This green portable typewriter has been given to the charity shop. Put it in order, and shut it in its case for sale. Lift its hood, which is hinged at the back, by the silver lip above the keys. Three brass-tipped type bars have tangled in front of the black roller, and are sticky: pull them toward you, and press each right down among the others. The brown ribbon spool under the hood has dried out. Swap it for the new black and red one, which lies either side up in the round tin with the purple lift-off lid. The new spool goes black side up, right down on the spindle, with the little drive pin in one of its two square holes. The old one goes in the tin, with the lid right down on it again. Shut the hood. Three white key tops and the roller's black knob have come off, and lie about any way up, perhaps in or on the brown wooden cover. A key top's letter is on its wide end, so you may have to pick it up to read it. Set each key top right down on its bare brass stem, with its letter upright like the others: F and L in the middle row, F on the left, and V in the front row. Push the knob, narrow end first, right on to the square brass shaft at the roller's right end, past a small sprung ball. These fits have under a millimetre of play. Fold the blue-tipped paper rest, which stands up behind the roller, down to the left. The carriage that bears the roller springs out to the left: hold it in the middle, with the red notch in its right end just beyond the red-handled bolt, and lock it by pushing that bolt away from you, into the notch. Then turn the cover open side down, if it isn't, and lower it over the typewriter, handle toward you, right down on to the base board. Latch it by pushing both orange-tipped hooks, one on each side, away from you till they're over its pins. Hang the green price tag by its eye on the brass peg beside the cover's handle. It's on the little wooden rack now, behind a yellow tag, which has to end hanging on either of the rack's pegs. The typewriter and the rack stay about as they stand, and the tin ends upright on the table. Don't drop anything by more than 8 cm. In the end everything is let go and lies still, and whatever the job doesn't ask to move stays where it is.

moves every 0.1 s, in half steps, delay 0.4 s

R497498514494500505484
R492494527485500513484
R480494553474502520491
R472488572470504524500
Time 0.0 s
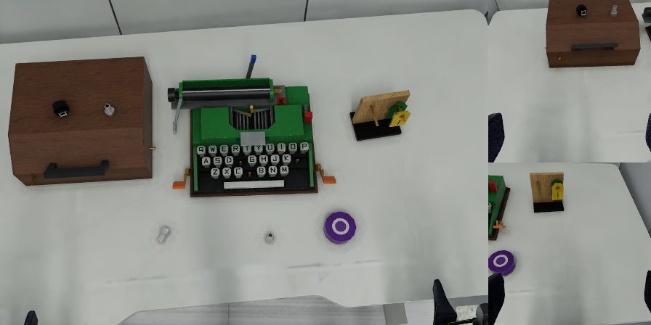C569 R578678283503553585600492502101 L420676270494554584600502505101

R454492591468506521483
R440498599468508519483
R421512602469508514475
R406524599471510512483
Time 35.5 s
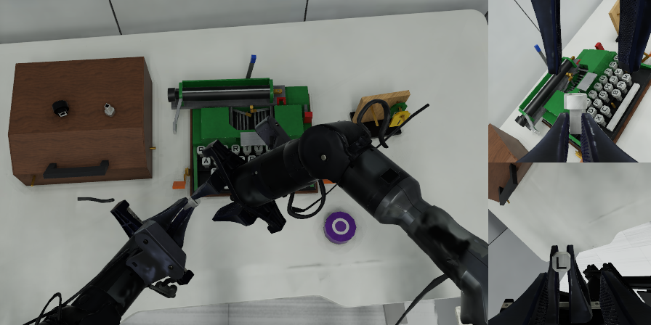C569 R487678308434575495562551440035 L480684310550534580562551440008

R500498506
R500498504
hold
hold
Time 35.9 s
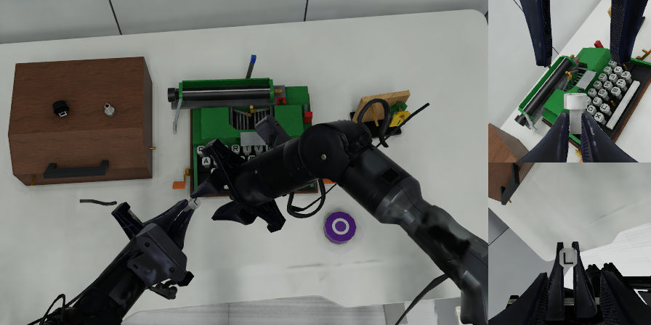C569 R486677308433574495562551440035 L480685310550534580561552440008

R492510505
R483518509502502498500
R481522508
R480518504
R482514501
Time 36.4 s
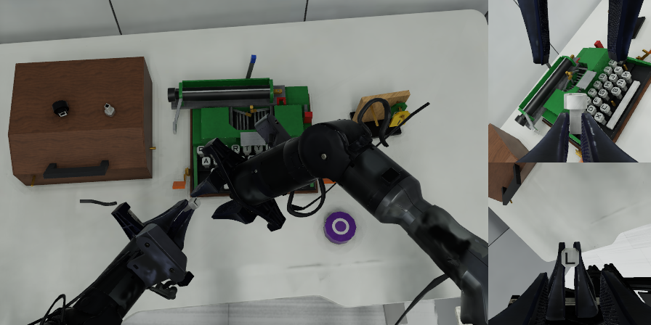C569 R486677309433574496562552441035 L480685310550534580561552440008

R484512499
R488508499
R488508497
R488510497
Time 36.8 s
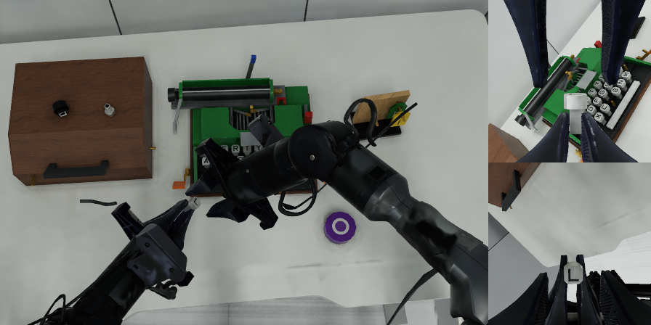C569 R484681310434575497562552441035 L480685310550534580561552440008

R486510497
R490508495
R492504495
R497502494500500502492
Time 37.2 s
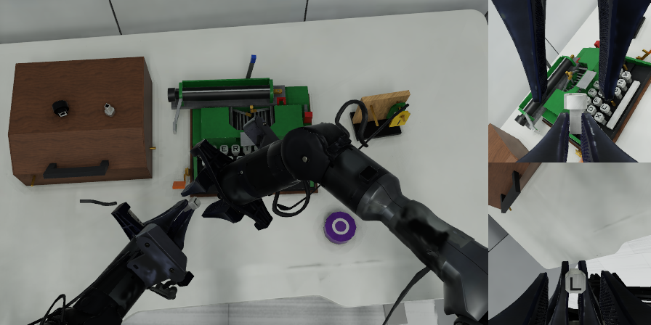C569 R482682310434575497562552441035 L480685310550534580561552440008

R497502494500500502492
R497502494500500502485
R497502492498500500485
R499502492498498500486
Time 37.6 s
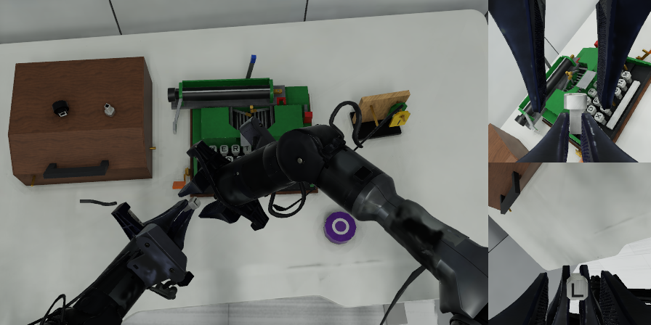C569 R481683311434575498562552441034 L480685310550534580561552440008

R498498496500500502489
R498498496500500502490
R498498496500500500495
R500498498500500500495
